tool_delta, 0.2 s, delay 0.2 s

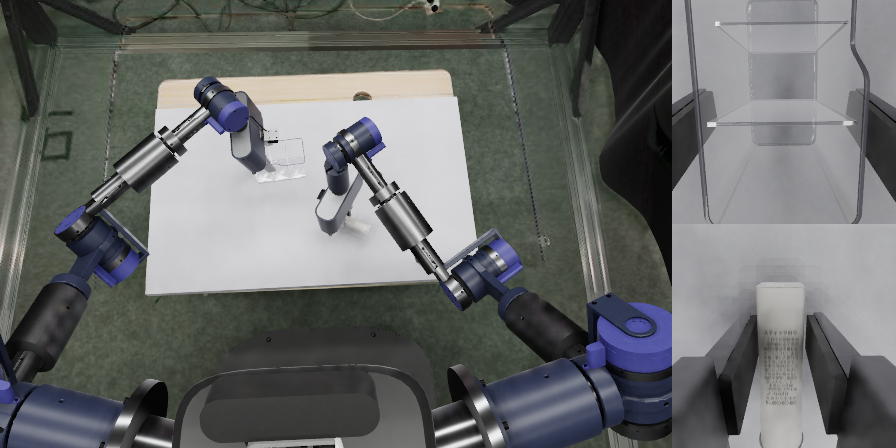R 8 1320 490, 6 100 -4, 45 0 89, 22. L -171 1270 632, 26 96 4, 13 1 -99, 62. Camera 1360, -1 94 34, 100 1 0

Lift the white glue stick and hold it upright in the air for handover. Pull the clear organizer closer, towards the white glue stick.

R489488494496483468489 L513517503500500501489
